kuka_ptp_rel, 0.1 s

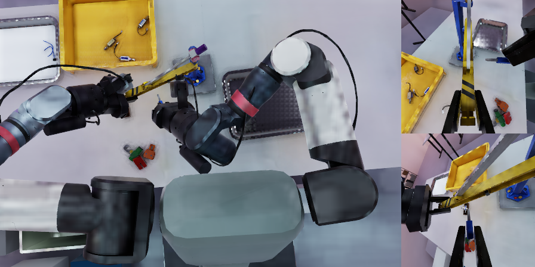R joints -108 -21 97 -126 -21 81 58, 256 143 236, 54 49 -68, 14 -85 -50, 12. L joints -27 103 -42 -117 -32 -25 0, 305 239 216, 25 -66 -71, -93 -36 0, 20. Camera 64 52 1138, 11 -1 -99, -8 -100 0

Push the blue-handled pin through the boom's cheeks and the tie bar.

R: PTP_REL {A1 -0.51, A2 -0.16, A3 0.30, A4 1.03, A5 0.86, A6 -1.69, A7 -0.99}
R: GRIP(0.0)
L: GRIP(0.0)
